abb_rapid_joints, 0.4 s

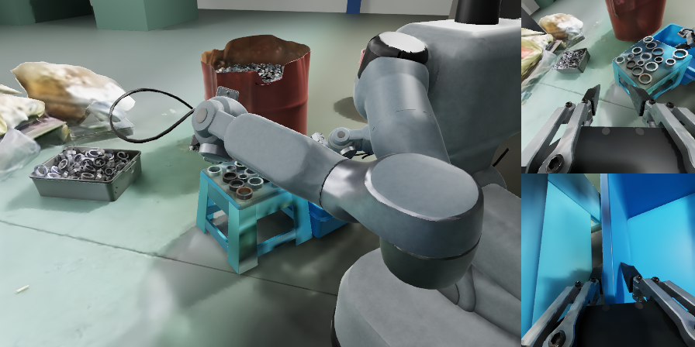R joints -33 69 -33 82 90 -20 37, 522 57 147, 48 40 -78, 8 -91 -41, 30. L joints 137 -54 -101 -129 -38 20 38, 319 441 482, 80 -18 -58, -41 -86 -30, 47. Camera -427 707 878, 75 -42 -50, -49 -87 0
T_ROB_R: MoveAbsJ [-32.7,68.7,-32.8,81.8,90.0,-20.3,37.4], vmax, fine, tool0;
T_ROB_R: g_MoveTo 30.2;
T_ROB_L: MoveAbsJ [136.7,-53.6,-101.3,-129.2,-37.8,20.0,38.1], vmax, fine, tool0;
T_ROB_L: g_MoveTo 47.3;

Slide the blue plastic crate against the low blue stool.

T_ROB_R: MoveAbsJ [-31.8,67.7,-32.1,84.9,92.3,-22.9,40.7], vmax, fine, tool0;
T_ROB_R: g_MoveTo 41.5;
T_ROB_L: MoveAbsJ [136.0,-49.5,-70.7,-134.1,1.6,12.1,7.6], vmax, fine, tool0;
T_ROB_L: g_MoveTo 20.5;
